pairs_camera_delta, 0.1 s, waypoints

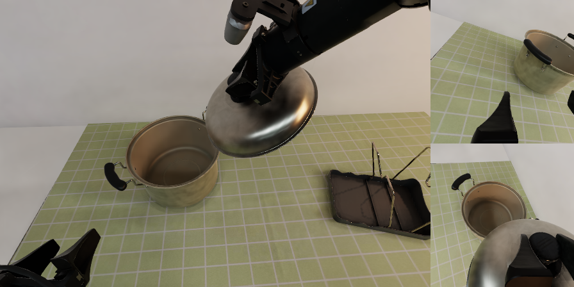R 36 -105 331, -56 19 81, 28 -87 40, 36. L -228 157 314, 7 -37 93, 94 -29 -19, 73. Camera 489, -4 -66 -75

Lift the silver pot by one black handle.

R: position x=+64 y=+10 z=-6 rotation rx=+1.5 ry=+11.2 rz=-2.7 grip=-36 | L: position x=+6 y=-14 z=+4 rotation rx=-6.2 ry=+5.3 rz=-7.6 grip=-10
